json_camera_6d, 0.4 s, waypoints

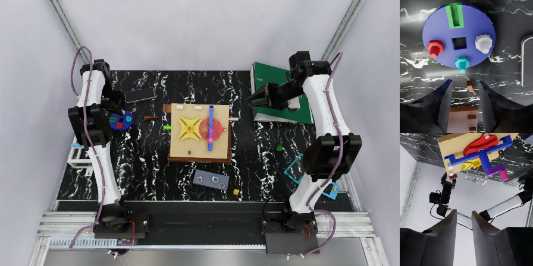R 183 -108 862, -59 27 76, 6 96 -28, 20. L -350 -103 1100, -5 48 88, 9 -87 48, 37. Camera 968, -1 -51 -86
{"right": {"position": [0.183, -0.108, 0.862], "rotation": [0.802, 0.120, 0.586, 0.064, 0.956, -0.285], "gripper": 0.020}, "left": {"position": [-0.350, -0.103, 1.100], "rotation": [-0.994, -0.105, -0.005, 0.090, -0.873, 0.480], "gripper": 0.037}}

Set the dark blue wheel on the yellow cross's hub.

{"right": {"position": [0.183, -0.107, 0.862], "rotation": [0.802, 0.121, 0.585, 0.065, 0.956, -0.287], "gripper": 0.020}, "left": {"position": [-0.352, -0.093, 1.104], "rotation": [-1.000, -0.020, 0.020, 0.027, -0.864, 0.503], "gripper": 0.038}}
